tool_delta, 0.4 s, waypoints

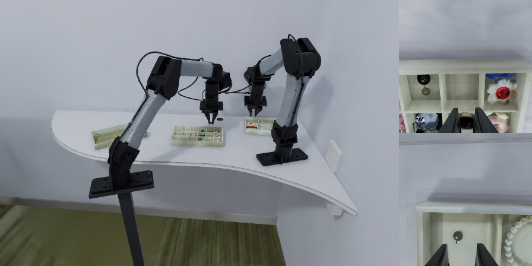R 268 503 1069, 3 95 30, 100 -1 -8, 20. L 54 494 967, 0 100 7, 100 0 -7, 12. Camera 561, 0 50 87, 100 0 0

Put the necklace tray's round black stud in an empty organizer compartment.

R500500500500500500499 L493500512501480502494
